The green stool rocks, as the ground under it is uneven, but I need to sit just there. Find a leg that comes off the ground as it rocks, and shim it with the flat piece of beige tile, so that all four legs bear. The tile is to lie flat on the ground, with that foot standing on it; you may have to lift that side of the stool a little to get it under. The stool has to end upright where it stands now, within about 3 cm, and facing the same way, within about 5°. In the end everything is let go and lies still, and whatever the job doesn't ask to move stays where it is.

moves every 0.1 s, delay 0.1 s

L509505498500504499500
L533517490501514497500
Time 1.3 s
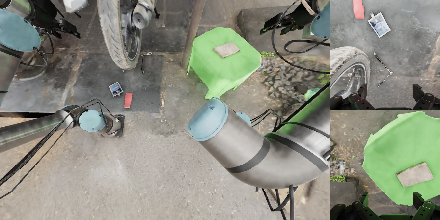C571 R620584374503586551400501504087 L382590379501588547400501500087

L566535477503529493500
L600554458504546489500
L588548462504541490500
L604560443505551488500
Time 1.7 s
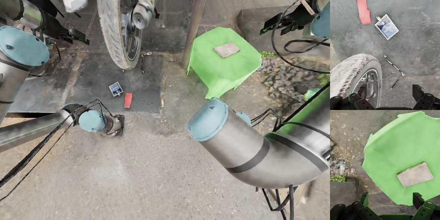C571 R620584374503586550400501504087 L395597375515587547402506520087

L610569424507559486500
L589556435506549488500
L590563419507555486500
L581563411507555486500
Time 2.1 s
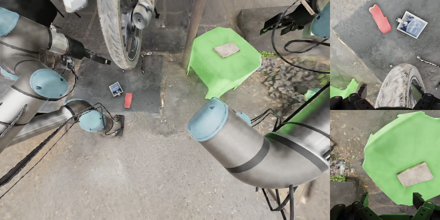C571 R620584374503586550400501504087 L420612360543582539421513560087

L560550427506543488500
L551547428506541489500
L536537442505532491500
L524526459503523493500
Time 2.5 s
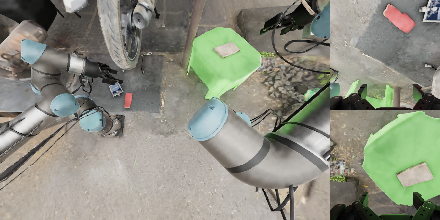C571 R620584374503586550400501504087 L436625342563575522451516586087

L515516474502514496500
L508509486501508498500
L504504493500504499500
L502502496
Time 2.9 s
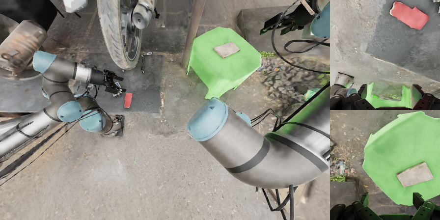C571 R620584374503586550400501504087 L441630334569572513465516593087

L501501498
hold
hold
L501500502
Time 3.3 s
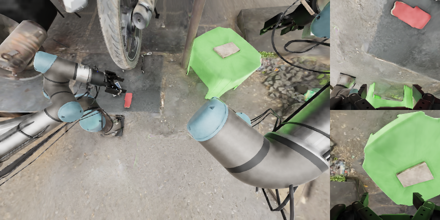C571 R620584374503586550400501504087 L441630333569571512467516593087

L504499505501499500500
L510497510
L517495517503499500500
L526493523504499500500
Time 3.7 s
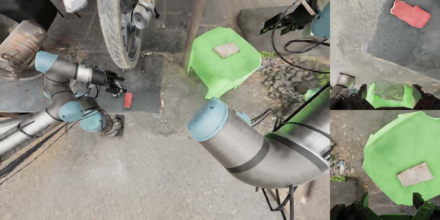C571 R620584374503586550400501504087 L442630334569571513467516593087

L535492530506499499500
L544492535506498499500
L552492539507498498500
L561494542508497498500
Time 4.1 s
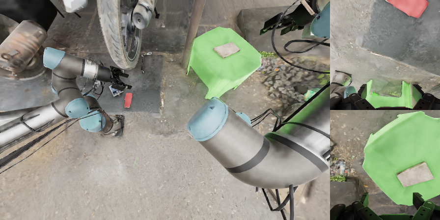C571 R620584374503586550400501504087 L450629341569570516466512593087

L569496543508497497500
L577500543509497497500
L583505542509497496500
L589510539509496495500
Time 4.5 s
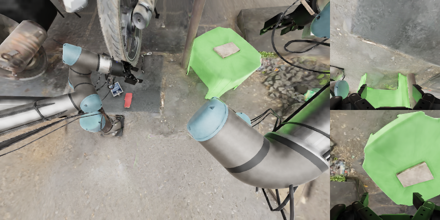C571 R620584374503586550400501504087 L466628351570568522465506593087

L592515535509496494500
L594521530509496493500
L594527523509496492500
L592533517508495492500
